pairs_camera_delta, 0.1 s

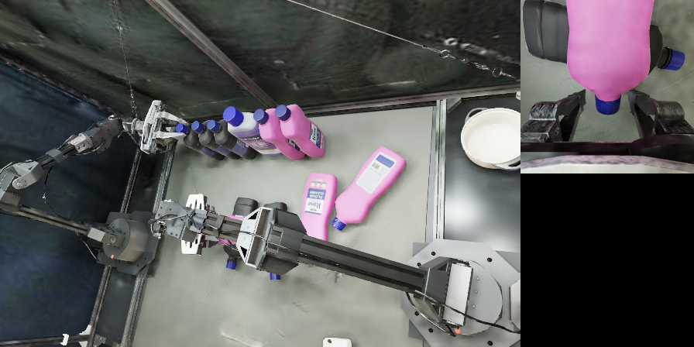R -124 158 966, 37 30 88, -6 95 -31, 54. L -213 -122 966, 97 10 -24, -16 96 -25, 25. Camera 823, -51 -29 -81

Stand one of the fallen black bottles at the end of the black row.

R: position x=+0 y=+2 z=-1 grip=-42 | L: position x=+0 y=+0 z=+0 rotation rx=-0.1 ry=+0.7 rz=-0.2 grip=+29
